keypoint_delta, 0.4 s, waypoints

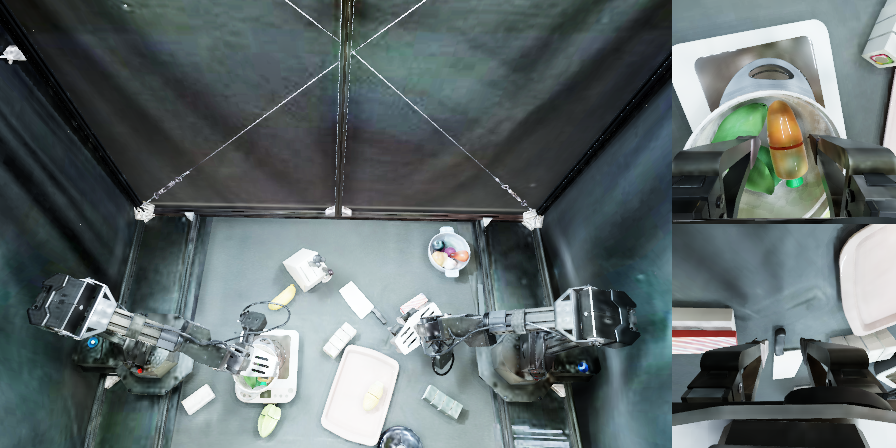R 174 1198 305, -39 89 22, -72 -15 -68, 30. L -165 1191 197, 31 95 9, 93 -27 -26, 43. Camera 1254, 1 89 45, 100 -1 0

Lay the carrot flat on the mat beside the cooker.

R500500500497499497503500503 L509510497480509506488498504
